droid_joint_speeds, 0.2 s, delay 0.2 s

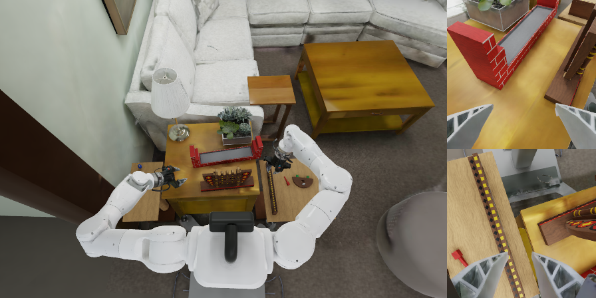R joints -4 -45 -16 -68 -3 -56 64, 447 -251 185, -17 19 -97, 30 95 13, 34. L joints 67 -14 -35 -89 -50 4 -33, 439 261 150, 45 -58 -68, -79 -62 0, 69. Camera -98 8 1389, 50 1 -87, 0 -100 -1

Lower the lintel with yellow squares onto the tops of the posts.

[-0.30, -0.09, 0.12, 0.06, -0.91, -0.02, -0.52, 0.69, 0.00, 0.00, 0.00, 0.00, 0.00, 0.00, 0.00, 0.36]
